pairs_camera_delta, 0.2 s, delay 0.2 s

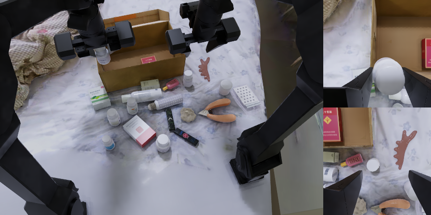R 104 -162 592, -2 33 95, 97 -24 10, 60. L -169 -154 573, -11 18 98, 96 -25 15, 34. Camera 552, 0 -53 -85

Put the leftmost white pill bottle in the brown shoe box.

R: position x=+88 y=+46 z=+1 rotation rx=+1.8 ry=-2.0 rz=+1.6 grip=-1 | L: position x=+43 y=-85 z=+65 rotation rx=+3.7 ry=-0.5 rz=-0.3 grip=-4
